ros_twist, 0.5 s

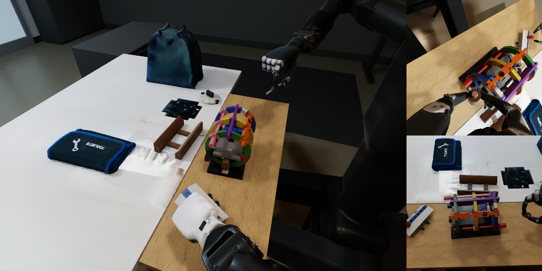R 340 -105 211, 9 52 -85, 42 76 50, 15, tips 9 94 175, 10 131 186, -6 89 119, -24 94 123, -44 99 121. L 421 294 53, -5 -47 -88, 88 -43 18, 28, tips -14 100 176, -12 151 179, 3 103 116, 23 104 115, 41 111 118. Camera 312 608 570, 28 -72 -63, -93 -36 0

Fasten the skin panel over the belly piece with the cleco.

right_twist: {linear: {x: -0.001, y: 0.000, z: 0.000}, angular: {x: 0.00, y: 0.00, z: 0.00}}
right_gripper: {position: 0.000}
right_thumb: {thumb_x: 0.000, thumb_y: 0.000, thumb_z: 0.000}
right_index: {index_x: 0.000, index_y: 0.000, index_z: 0.000}
right_middle: {middle_x: 0.000, middle_y: 0.000, middle_z: 0.000}
right_ring: {ring_x: 0.000, ring_y: 0.000, ring_z: 0.000}
right_little: {little_x: 0.000, little_y: 0.000, little_z: 0.000}
left_twist: {linear: {x: -0.001, y: -0.007, z: -0.016}, angular: {x: 0.01, y: 0.01, z: 0.01}}
left_gripper: {position: 0.025}
left_thumb: {thumb_x: 0.000, thumb_y: 0.000, thumb_z: 0.000}
left_index: {index_x: 0.000, index_y: 0.000, index_z: 0.000}
left_middle: {middle_x: 0.000, middle_y: 0.000, middle_z: 0.000}
left_ring: {ring_x: 0.000, ring_y: 0.000, ring_z: 0.000}
left_little: {little_x: 0.000, little_y: 0.000, little_z: 0.000}
